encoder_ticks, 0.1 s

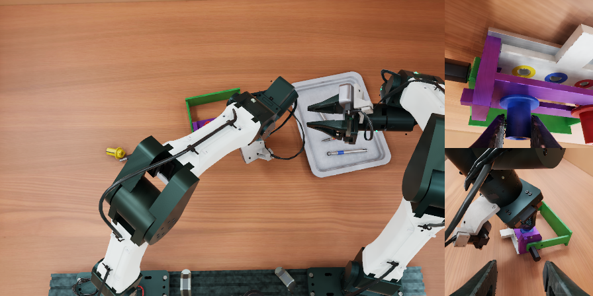R joints -13 117 75 -74 -76 -117, 340 -167 149, 13 97 -22, 99 -13 1, 32. L joints -44 122 89 -46 -29 113, 376 2 63, 46 23 -86, -44 90 0, 16. Camera 17 19 892, 33 1 -95, -2 -100 -2
1895,3383,2900,1207,1187,715,32,1545,3433,3066,1525,1723,3335,16

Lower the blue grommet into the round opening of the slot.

1895,3383,2900,1207,1187,715,32,1541,3396,3009,1551,1723,3338,29
